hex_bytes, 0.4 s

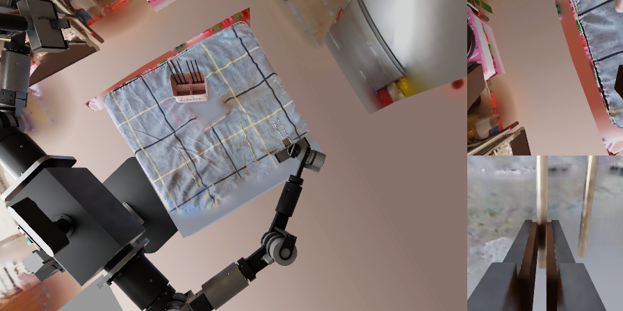R 252 1367 76, 12 99 6, 86 -14 50, 4. L -520 972 453, 39 87 30, 21 24 -95, 74. Camera 1387, 0 100 4, 100 0 0

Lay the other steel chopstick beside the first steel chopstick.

80180481E800800800C97800800800800800800000
